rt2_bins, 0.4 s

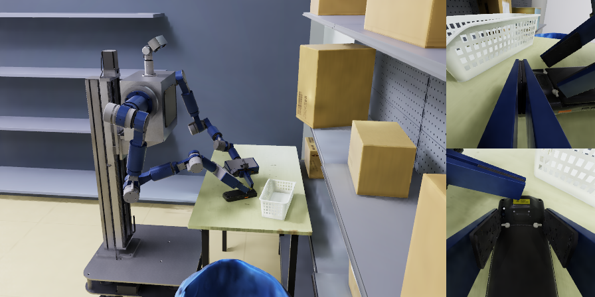R 433 -77 44, 67 38 -64, 50 -86 1, 47. L 471 -42 47, 41 -87 -28, -90 -43 0, 0. Camera 519 -1776 857, -10 93 -34, 99 10 0

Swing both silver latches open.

0 132 130 126 128 128 128 119 129 128 130 128 128 128 255
